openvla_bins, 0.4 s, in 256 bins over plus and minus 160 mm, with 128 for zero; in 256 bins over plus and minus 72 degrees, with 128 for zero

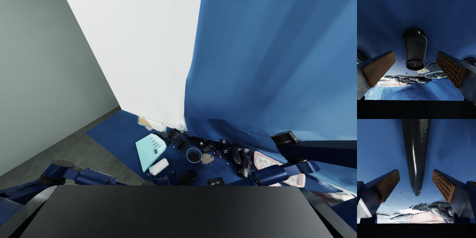R 288 553 651, 32 61 73, -26 -68 68, 61. L 20 438 716, 48 39 78, -49 -62 61, 74. Base. Camera 896, 1 -71 -70

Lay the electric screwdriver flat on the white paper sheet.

128 132 133 128 128 128 211 128 128 128 128 128 128 255 128 128 128
